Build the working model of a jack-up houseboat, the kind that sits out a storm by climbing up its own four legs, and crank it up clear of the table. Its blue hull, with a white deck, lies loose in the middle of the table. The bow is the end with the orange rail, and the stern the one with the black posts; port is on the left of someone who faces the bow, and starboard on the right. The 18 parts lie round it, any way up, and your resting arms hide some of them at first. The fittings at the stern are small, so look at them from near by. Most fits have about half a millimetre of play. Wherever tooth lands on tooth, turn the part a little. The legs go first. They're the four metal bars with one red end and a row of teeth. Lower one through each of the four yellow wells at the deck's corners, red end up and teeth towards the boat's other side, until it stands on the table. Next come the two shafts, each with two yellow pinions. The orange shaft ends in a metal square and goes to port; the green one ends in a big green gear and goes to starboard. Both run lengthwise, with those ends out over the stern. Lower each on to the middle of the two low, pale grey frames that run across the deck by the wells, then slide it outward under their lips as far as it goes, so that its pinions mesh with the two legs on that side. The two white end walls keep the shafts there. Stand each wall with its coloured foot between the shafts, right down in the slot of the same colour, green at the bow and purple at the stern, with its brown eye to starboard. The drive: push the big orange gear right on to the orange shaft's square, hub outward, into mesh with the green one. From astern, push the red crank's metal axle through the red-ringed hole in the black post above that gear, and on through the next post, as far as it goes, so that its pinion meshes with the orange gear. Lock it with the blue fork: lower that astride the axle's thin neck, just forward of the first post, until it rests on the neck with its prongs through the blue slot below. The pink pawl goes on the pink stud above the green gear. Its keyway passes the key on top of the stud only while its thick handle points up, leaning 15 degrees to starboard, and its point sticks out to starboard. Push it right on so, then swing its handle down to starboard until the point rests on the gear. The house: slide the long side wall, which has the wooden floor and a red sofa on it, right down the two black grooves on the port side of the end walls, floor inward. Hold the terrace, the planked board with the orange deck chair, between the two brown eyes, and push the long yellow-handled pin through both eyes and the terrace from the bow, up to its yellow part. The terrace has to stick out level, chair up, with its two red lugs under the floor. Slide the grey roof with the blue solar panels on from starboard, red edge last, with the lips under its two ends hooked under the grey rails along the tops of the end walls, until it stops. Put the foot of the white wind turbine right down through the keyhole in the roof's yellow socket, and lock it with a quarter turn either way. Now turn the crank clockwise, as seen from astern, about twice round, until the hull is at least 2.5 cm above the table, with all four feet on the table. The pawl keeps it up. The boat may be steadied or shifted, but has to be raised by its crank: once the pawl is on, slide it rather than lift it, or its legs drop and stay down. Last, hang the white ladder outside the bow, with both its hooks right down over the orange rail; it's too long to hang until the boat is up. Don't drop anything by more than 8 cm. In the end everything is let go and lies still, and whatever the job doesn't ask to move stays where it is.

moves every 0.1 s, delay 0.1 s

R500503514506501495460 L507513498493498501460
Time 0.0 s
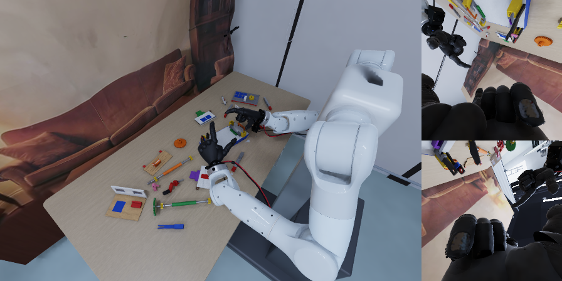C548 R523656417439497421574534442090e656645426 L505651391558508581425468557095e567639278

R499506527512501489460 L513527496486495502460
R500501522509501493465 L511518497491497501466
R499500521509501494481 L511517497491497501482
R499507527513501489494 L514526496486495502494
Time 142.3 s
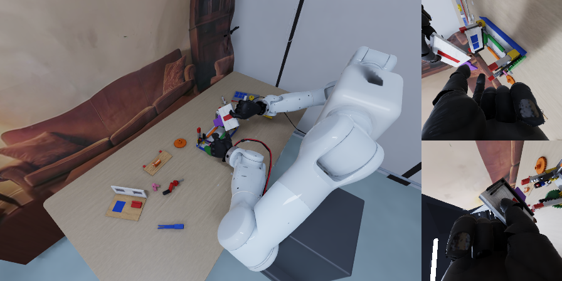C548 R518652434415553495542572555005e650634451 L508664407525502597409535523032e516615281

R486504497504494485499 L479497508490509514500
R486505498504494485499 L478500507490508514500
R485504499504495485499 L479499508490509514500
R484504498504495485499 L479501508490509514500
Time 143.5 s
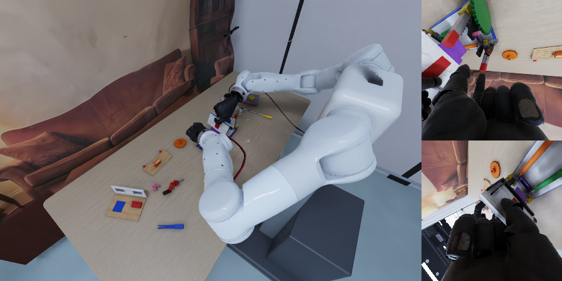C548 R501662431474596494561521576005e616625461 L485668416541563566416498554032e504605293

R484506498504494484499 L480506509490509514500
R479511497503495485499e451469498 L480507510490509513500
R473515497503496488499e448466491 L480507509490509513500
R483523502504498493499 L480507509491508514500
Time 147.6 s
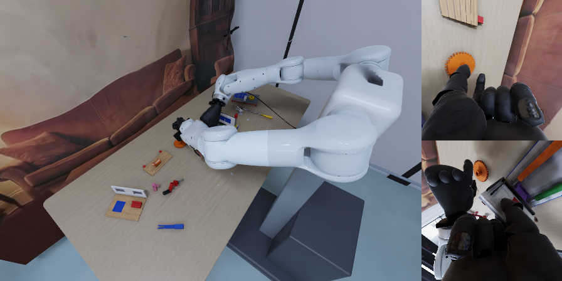C548 R490676429498600495558505581005e590609459 L449694432476597493474501597032e503604339

R502505499
R502504499
R502504499
R502504499
R502504499
R502503499
R502503499
R502503500
R502503500
R502503500
R502503500
R502503500
R503501500499500500499
R503500500497501502499
R502500500497501501499
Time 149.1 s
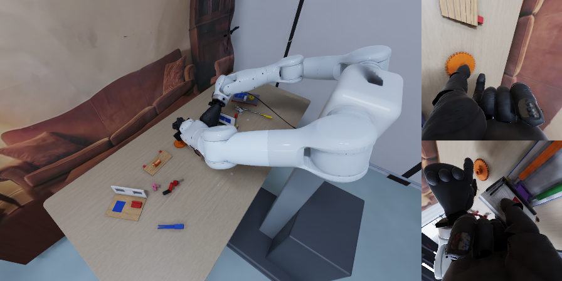C548 R489676429497600494558507581004e590608460 L449694432476597493474501597032e503604339

R500500500
R500500499
R500500498
R501500497
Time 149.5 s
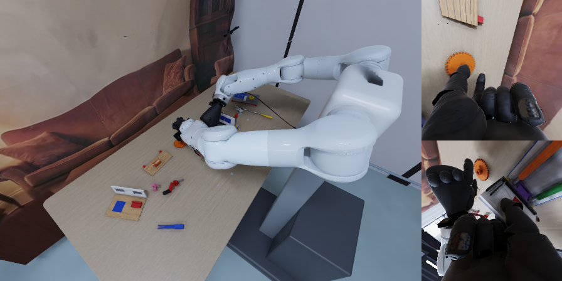C548 R490676429496600492559508581004e590608460 L449694432476597493474501597032e503604339

R502500497
R502500498
R502500500
R501499502
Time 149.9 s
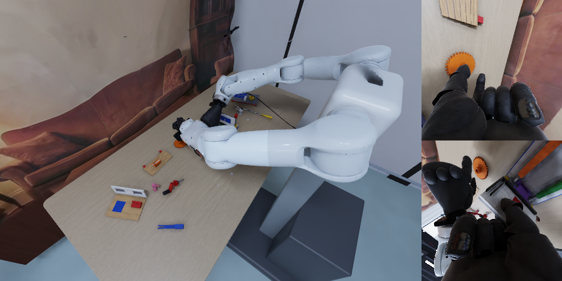C548 R490676428497600492558508581004e591609460 L449694432476597493474501597032e503604339

R501499503
R500499503
R500499503
R499499503
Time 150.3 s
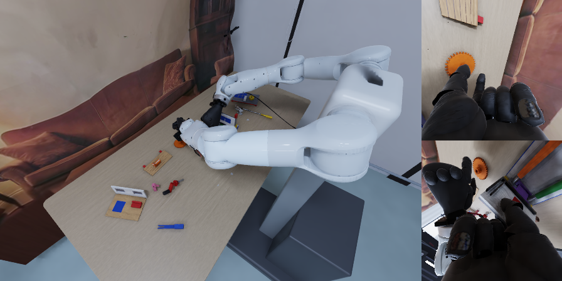C548 R491676429497600492558508581004e591609460 L449694432476597493474501597032e503604339

R498499502
R498499501
R499499499
R499500499
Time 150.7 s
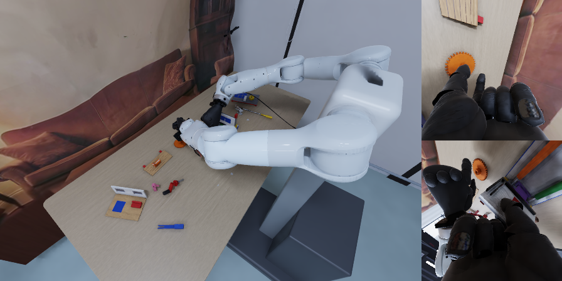C548 R491676429497600492559508581004e591609460 L449694432476597493474501597032e503604339

R499502499e498496501
Re498496501
hold
R498497501
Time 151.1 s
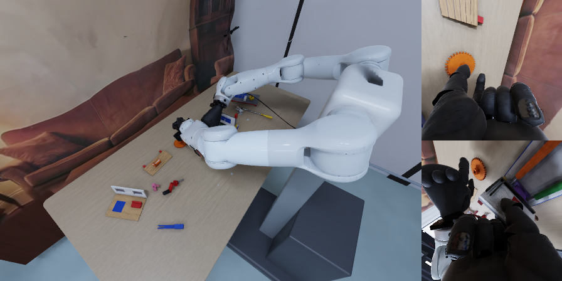C548 R491678429497600492559508581004e590608460 L449694432476597493474501597032e503604339

R498497501
R498497501
R498497501
R499498500
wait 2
R499502499501500499499
R499505499501501498499
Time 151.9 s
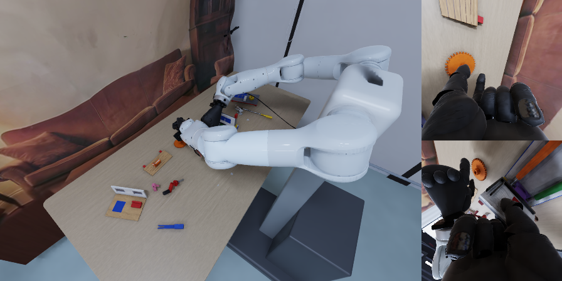C548 R491677429497600492559508581004e590608460 L449694432476597493474501597032e503604339

R499506499501501498499
R500507500501501497499
R500508500
R501508500
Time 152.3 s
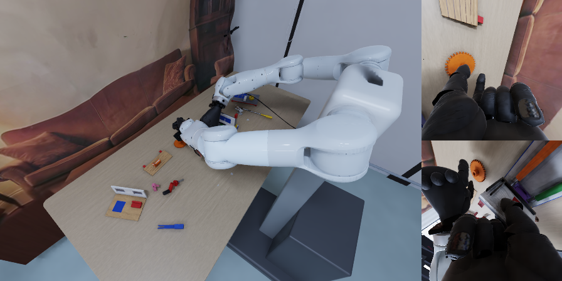C548 R490679429500600494560505580004e588608459 L449694432476597493474501597032e503604339

R501507500
R502508500
R502508499
R502508499
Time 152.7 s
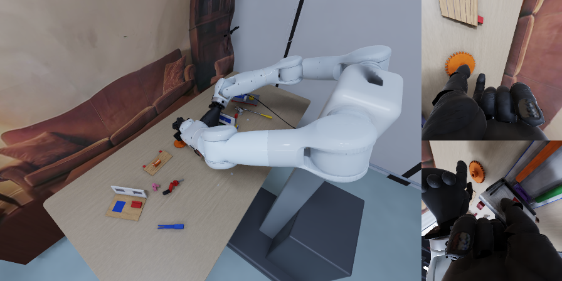C548 R489680429500600494560505580004e588608458 L449694432476597493474501597032e503604339

R502508499
R503510499
R504509500
R504509501
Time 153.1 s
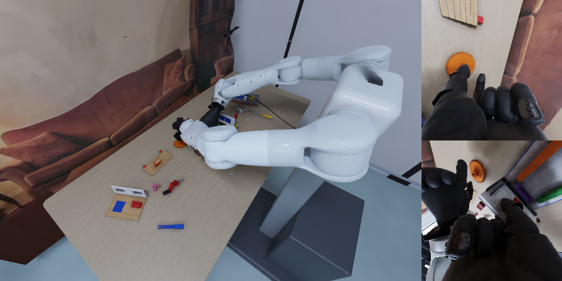C548 R489681429499600493560506580004e587609457 L449694432476597493474501597032e503604339

R504509501
R505509501
R505509501
R504509500
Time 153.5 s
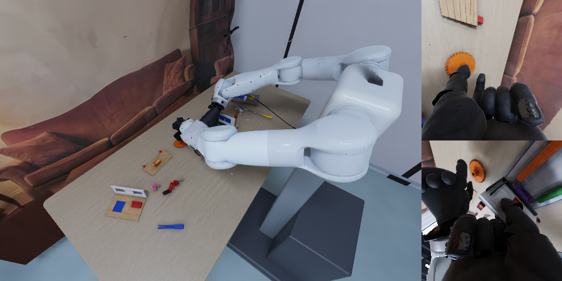C548 R489681429499600492560507580004e587609457 L449694432476597493474501597032e503604339

R504509500
R505509501
R505509501
R505509501
R504509500
R504509500
R505509501
R505506501502500500499
R505504501503500501499
R505502500503500501499
R505500500
R504502500
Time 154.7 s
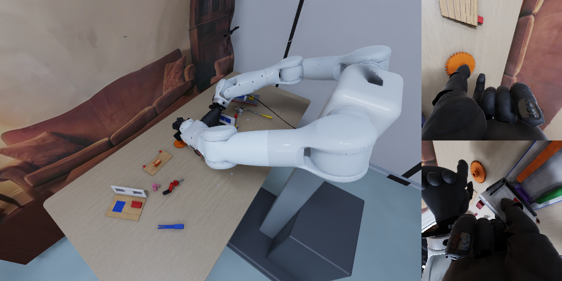C548 R490681429497600496560505580004e589609459 L449694432476597493474501597032e503604339

R502504501
R502505501
R502506501
R502506500
